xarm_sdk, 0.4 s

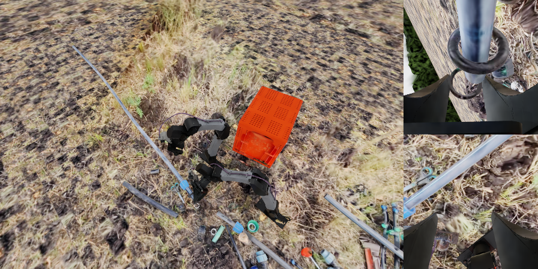R 230 -390 304, 44 -38 -81, -64 -77 1, 68. L 324 -108 147, 87 -4 -49, -49 11 -87, 39. Camera 557 176 1324, -42 -42 -81, -71 70 0
right.set_servo_cartesian([230.4, -389.5, 304.4, 179.0, -35.4, -39.0])
right.set_gripper_position(665)
left.set_servo_cartesian([324.1, -108.2, 146.6, -119.7, 4.0, -95.2])
left.set_gripper_position(377)

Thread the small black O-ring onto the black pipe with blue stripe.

right.set_servo_cartesian([230.3, -389.6, 304.4, 178.8, -35.4, -38.9])
right.set_gripper_position(668)
left.set_servo_cartesian([319.7, -126.6, 134.5, -120.4, 3.2, -95.5])
left.set_gripper_position(0)
